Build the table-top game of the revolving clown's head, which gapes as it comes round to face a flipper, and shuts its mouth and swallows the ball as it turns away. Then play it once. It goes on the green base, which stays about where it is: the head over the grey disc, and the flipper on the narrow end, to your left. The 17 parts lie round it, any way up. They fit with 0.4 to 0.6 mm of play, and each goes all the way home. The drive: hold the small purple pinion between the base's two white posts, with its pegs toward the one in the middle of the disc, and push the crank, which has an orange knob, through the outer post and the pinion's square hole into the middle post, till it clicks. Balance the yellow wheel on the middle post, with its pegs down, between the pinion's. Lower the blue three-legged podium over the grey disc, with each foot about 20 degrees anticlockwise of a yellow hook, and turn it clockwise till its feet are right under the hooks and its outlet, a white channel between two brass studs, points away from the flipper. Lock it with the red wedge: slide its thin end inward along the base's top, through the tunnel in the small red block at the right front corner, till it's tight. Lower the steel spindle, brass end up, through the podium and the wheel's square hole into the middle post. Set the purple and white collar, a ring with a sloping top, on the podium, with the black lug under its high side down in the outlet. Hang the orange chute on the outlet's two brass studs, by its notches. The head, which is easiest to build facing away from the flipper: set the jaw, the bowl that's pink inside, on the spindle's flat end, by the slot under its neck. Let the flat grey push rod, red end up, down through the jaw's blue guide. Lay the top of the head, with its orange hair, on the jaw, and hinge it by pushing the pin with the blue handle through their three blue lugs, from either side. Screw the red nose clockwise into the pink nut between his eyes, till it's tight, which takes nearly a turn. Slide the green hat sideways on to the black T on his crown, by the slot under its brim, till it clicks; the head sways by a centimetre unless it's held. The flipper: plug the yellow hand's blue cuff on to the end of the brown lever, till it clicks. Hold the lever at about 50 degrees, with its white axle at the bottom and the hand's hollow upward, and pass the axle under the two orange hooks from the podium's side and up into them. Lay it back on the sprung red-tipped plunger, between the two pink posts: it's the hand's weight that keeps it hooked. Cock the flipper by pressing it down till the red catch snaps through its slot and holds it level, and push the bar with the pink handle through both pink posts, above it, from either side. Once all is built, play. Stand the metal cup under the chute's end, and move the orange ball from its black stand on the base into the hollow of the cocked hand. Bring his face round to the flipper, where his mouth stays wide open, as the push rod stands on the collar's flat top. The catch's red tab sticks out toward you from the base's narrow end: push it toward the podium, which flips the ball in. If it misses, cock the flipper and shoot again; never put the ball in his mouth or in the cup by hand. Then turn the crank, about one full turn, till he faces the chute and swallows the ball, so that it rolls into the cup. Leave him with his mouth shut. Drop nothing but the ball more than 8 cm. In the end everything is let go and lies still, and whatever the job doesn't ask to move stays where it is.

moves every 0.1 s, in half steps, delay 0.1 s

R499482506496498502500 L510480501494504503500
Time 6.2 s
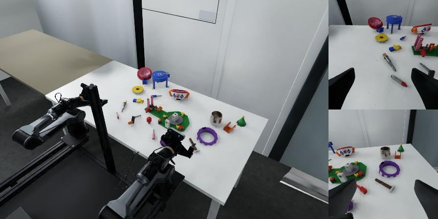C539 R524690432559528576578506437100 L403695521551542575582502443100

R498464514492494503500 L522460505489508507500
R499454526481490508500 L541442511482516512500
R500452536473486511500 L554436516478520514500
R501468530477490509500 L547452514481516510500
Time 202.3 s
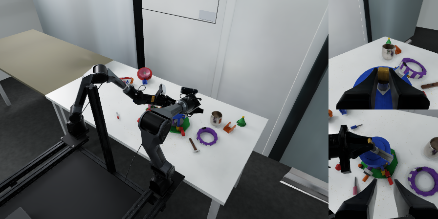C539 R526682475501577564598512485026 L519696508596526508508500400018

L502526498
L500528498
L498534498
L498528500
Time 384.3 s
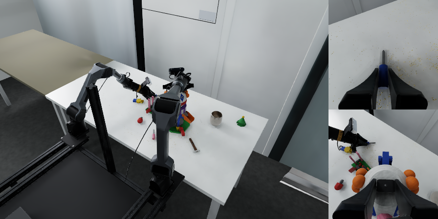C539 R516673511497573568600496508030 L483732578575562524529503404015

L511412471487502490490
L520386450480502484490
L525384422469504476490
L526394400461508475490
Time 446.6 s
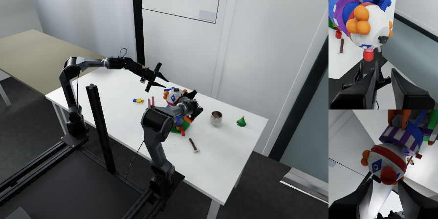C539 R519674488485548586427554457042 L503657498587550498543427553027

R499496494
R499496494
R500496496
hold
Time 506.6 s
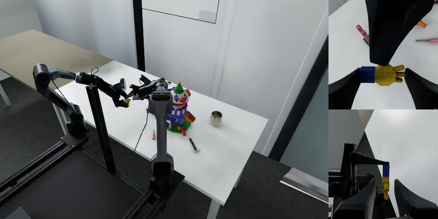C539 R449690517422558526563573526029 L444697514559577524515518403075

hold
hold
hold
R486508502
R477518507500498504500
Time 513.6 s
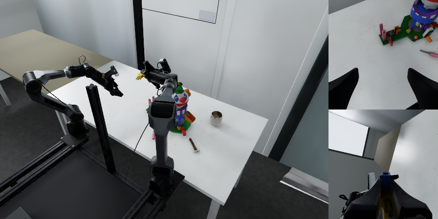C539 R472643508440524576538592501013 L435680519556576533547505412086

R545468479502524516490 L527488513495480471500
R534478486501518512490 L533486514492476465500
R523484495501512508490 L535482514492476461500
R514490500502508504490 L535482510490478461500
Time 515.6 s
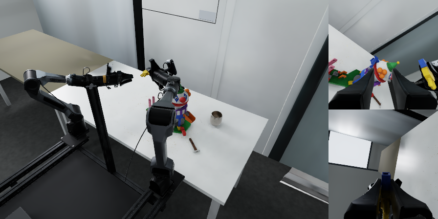C539 R478639506447520583532595498013 L455656515593508535525415454030

L515482461472516466500
L513482459469518468500
L511484457471520468500
L511482459469522470500
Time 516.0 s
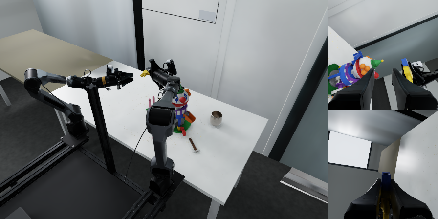C539 R478639506447520583532595498013 L457651509596494526503406467030

L509482457471522470500
L509482457471524472500
L507482455471526472500
L511482459471526474500
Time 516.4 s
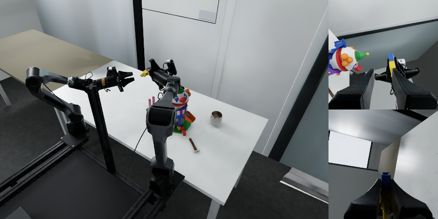C539 R478639506447520583532595498013 L459646503597481517484403484030

L513486461474524479500
L512490469482518486500
L514496480489512491500
L518498488493508495500
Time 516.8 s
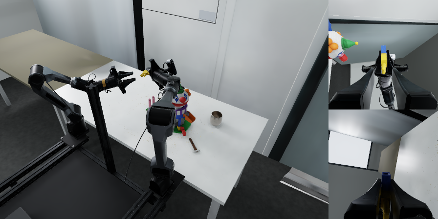C539 R478639506447520583532595498013 L461643498596474509474404498030

L519498494494504497500
L519492496496502496500
L519492496496502496500
L519494496
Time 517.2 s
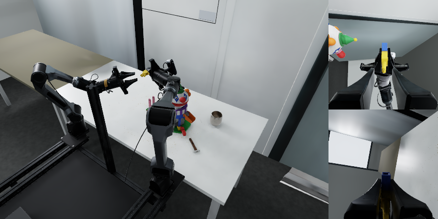C539 R478639506447520583532595498013 L464643497596473508473404501030

L514494498
L508498499
L504500500
hold
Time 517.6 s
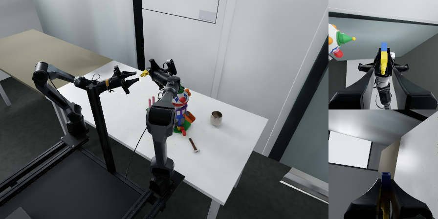C539 R478639506447520583532595498013 L465642497596473508472404502030

hold
hold
hold
hold
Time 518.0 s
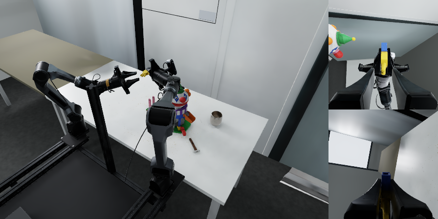C539 R478639506447520583532595498013 L465642497596472508472404501030

hold
hold
L516494498498502498500
L529488497
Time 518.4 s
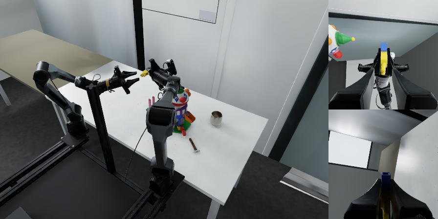C539 R478639506447520583532595498013 L466642497596472507472404502030

L530484498
L528486499
L524490501
L522494503
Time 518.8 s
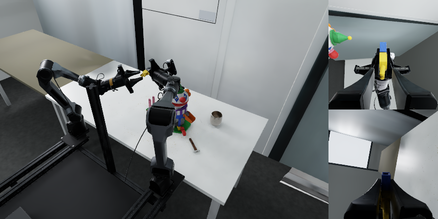C539 R478639506447520583532595498013 L471640496595470507470405502030

L518496502
L518498504
L518498504500500500500
L520498502
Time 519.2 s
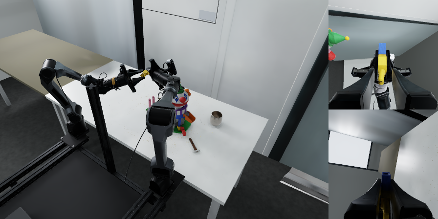C539 R478639506447520583532595498013 L474639497595470507470405502030

L514500502
L506496501500500500475
L500496500500500500475
L500496500500500500490
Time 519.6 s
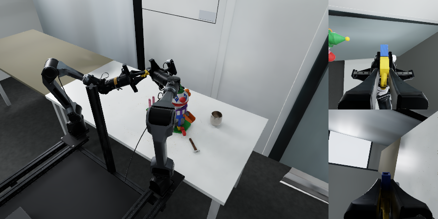C539 R478639506448520583532595498013 L476639497595470507470405502013

L500500500500500502493
L500500500500500500493
L500500500500500500493
hold
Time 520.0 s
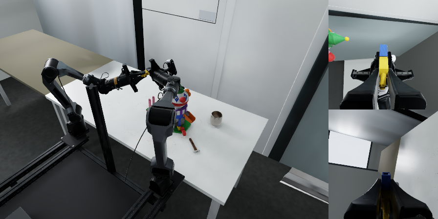C539 R478639506448520583532595498013 L476639497595470507470405502013

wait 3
R498500500500500502514
R498500500500500502512
R498500500500500500508
hold
hold
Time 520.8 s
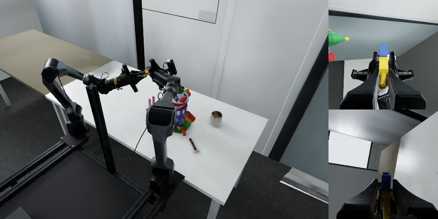C539 R478639506448520583532595498024 L476639497595470507470405502013

hold
R507498489
R514498480
R517498474
R512504479
R508506481
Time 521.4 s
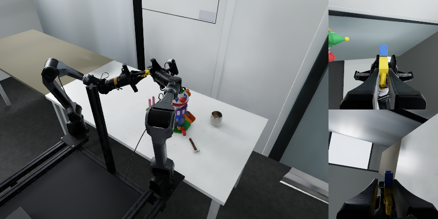C539 R481637503448518584532595499024 L476638497595470507470405502013

R508508483
R508508481
R508508481
R508508481
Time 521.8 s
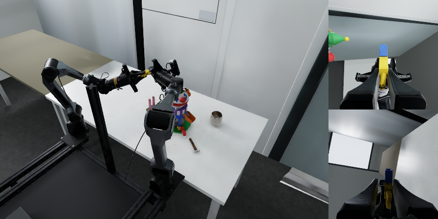C539 R482636500448518584531595499024 L476638497595470507470405502013

R508508483
R505510489
R501510492
R500512496
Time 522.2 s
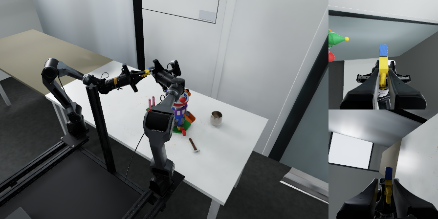C539 R483636499448518584531595499024 L476638497595470507470405502013

R498512496
R500512496
R500512496
R500508498
R500504498
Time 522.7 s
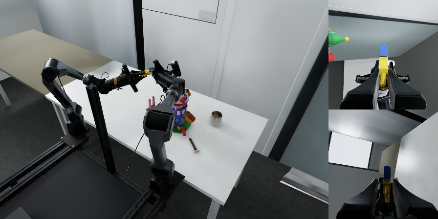C539 R483637498448519583532595498024 L476638497595470507470405502013

R500502500
hold
hold
L500478498
L500456498
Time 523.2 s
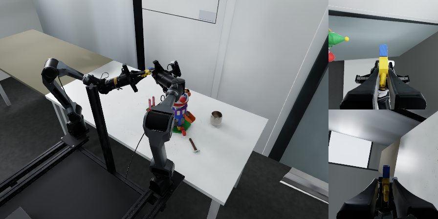C539 R483637498448519583532595498024 L476638497595470507470405502013

L484440482495508493490
L466434464493514487490
L468452464493514489490
R510492487500498498500 L459470455493520487490
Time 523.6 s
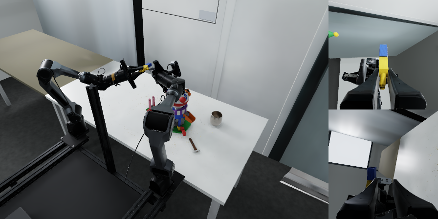C539 R483637498448519583532595498024 L472629494594466504466406508013

R521484474499498494500 L448486448492524485490
R519482472501498492500 L450496448494524485490
R519494474500498482500 L442498449498524484490
R523510478497496471500 L431498450502524482490
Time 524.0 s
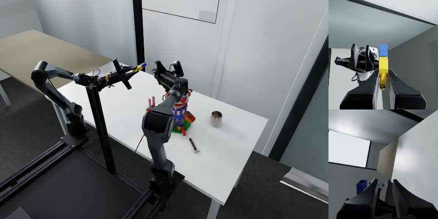C539 R486637494448523582536593497024 L465627487591459496460410517013

R522516482497496471500 L435498456504520482490
R526528483496496465500 L454492481517506490490
R528540483495494459500 L471488505531494496490
R534548484493492453500 L489488523536482500490
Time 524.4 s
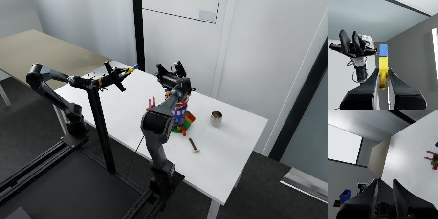C539 R491643492451535580551585494024 L457625483588454488455412513013

R536552484491492453500 L501488530538478504490
R540556485491490453500 L507484541538472506490
R544560485489490452500 L509484547539470509490
R548566485487488454512 L512486556537466510490
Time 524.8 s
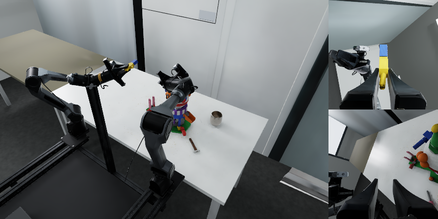C539 R497652488458552575572569492024 L458623490591459491458410490013

R552570484483488454512 L513486560535466512490
R554572482481486457505 L529490564521470509490
R556572482481486459500 L547494564507476505490
R542550489487490470500 L541500547502484502490
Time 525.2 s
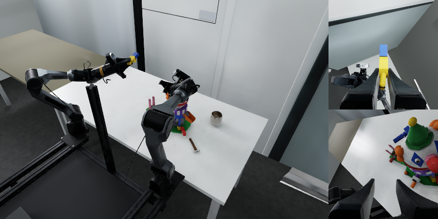C539 R505664484467568565587549492036 L461620499593462501464411471013

R542550487487488472500 L541512527486494500490
R546556483483488472500 L542518505474504497490
R540550487485490476500 L534516498476506495490
R542556483483488476500 L533518494475506493490
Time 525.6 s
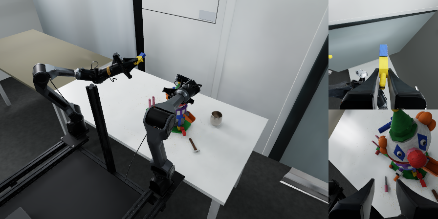C539 R512672481474578557593536494036 L469624502593465506466408482013

R547560477481486476500 L532520488473506491490
R543554481482488478500 L527520489477506493490
R545560475480486478500 L521524492480502496490
R548564471476484477500 L519526492482502498490
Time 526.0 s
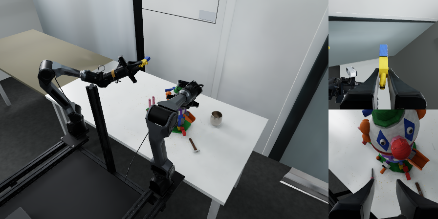C539 R518680477481586547597523497036 L473627500592462508462407497013

R543558475478486481500 L515526494486500498490
R544562471478486481500 L508518497492500499490
R544564467476484481500 L502510500
R540558470478484483500 L500506500
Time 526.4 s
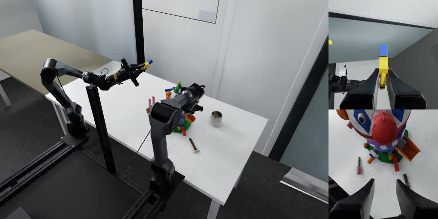C539 R525689472487593534599513503036 L475629499592462510462408503013

R544560469478482483500 L500506500
R546562465476482483500 L500506500
R542556467478484485500 L500506500
R544560465478482485500 L500506500
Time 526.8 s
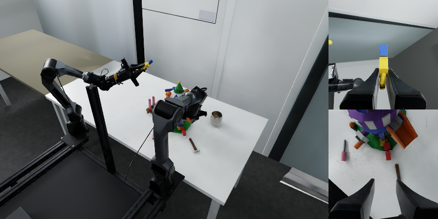C539 R531698466492598520599506511036 L475629499592462510461408503013

R547564463478480485500 L500504500
R542558467479480488500
R538560470481482488500
R531558473483482490500
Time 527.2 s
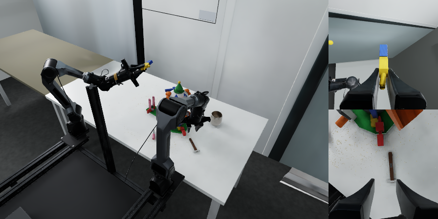C539 R537707460496600507598502520036 L475630499592462510462408503013

R527554477485484492500
R524548481489486493500
R520536486493490493500
R513532491496492496500
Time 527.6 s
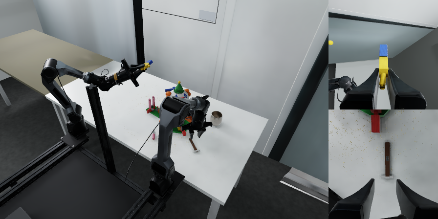C539 R541715456500600500596500527036 L475630499592462510462408503013

R509528495
R506528499
R506526499
R504526498498498498500
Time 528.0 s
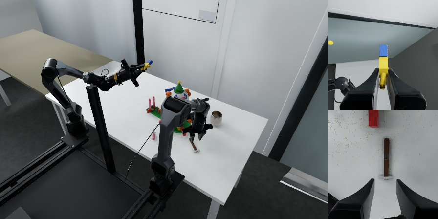C539 R541718455500600499596500528036 L475630499592462510462408503013

R504526498
R504526498
R504518500
R502512502
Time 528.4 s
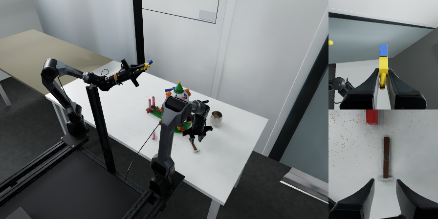C539 R541721455501600498596500529036 L475630499592462510462408503013

R502508502
R502508502
R502508500
R502508502
R502506502
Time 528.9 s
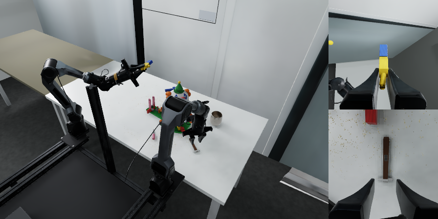C539 R542721455501600498596500529036 L475630499592462510462408503013

hold
hold
hold
hold
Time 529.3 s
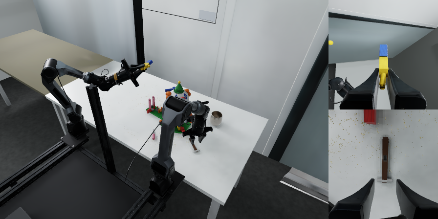C539 R542722455501600498596499529036 L475630499592462510462408503013

R498520498500498500500
R498534498502496500500
R498538498
R498532502
R500526504
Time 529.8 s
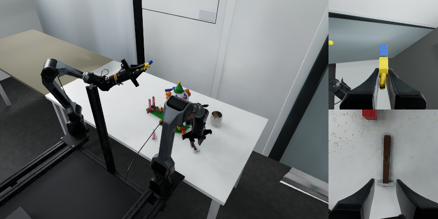C539 R542728454502600498595499530036 L475630499592462510462408503013

R500522504
R498520504
R498514504
R498514504
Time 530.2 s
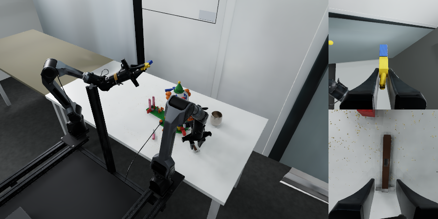C539 R542731454502600498595499530036 L475630499592462510462408503013

R498514504
R496516502
R496512502
R498506504502500502465
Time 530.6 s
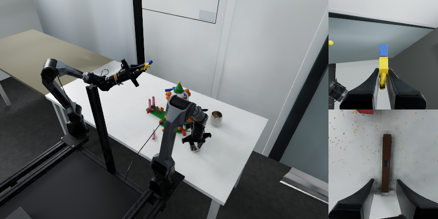C539 R542734454502600498595499531036 L475630499592462510462408503013

R498502504502500502465
R498500504502500502480
R498500504502500502490
R498500504502500502490
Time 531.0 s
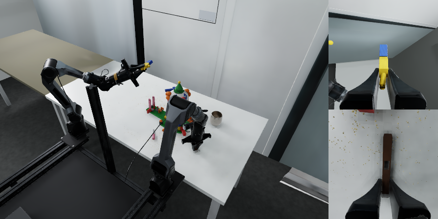C539 R542734454502600498595499531011 L475630499592462510462408503013

R498500504502500502490
hold
hold
hold
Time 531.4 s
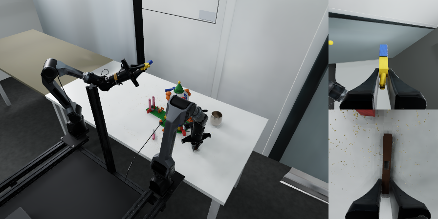C539 R541734455501600500595499531011 L475630499592462510462408503013

hold
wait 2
R502472500 L502478500506498501490
R504446500502502498490 L506456501510496501490
R507420505504500496490 L508454501520494502490
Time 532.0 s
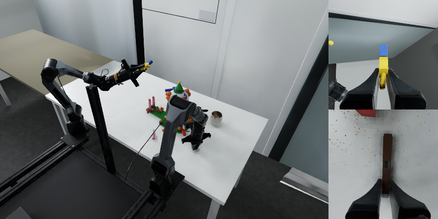C539 R541732455500600499595500531011 L476629500592463510463407501013

R511404511509500491490 L506456499528494501490
R511400511511500489490 L506466499532494502490
R509400509513500489490 L506474499534492502490
R509400507514500487490 L508478501536492502490
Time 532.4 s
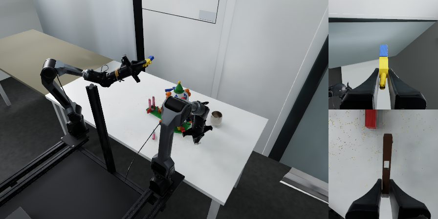C539 R542718457504600505595495531011 L478624499592463507464408487013

R509400507516500486490 L510484501536492504490
R508430503511502489490 L508488501526494503490
R504428502511500489490 L510492503526494503490
R500420502514500487490 L510492503528492503490
